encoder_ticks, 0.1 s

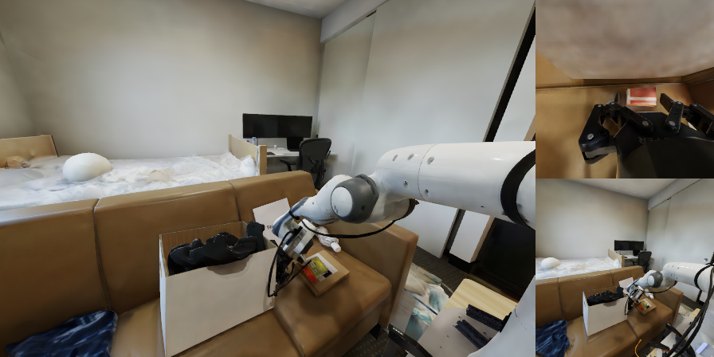R joints -11 99 8 -51 51 141 40, 665 31 15, 18 57 -80, 98 -13 13, 89. Camera 85 404 736, 81 -51 -29, -53 -85 1
1926,3173,2135,1464,2634,3656,2504,89

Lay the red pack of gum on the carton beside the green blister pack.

1926,3173,2135,1464,2634,3656,2504,49
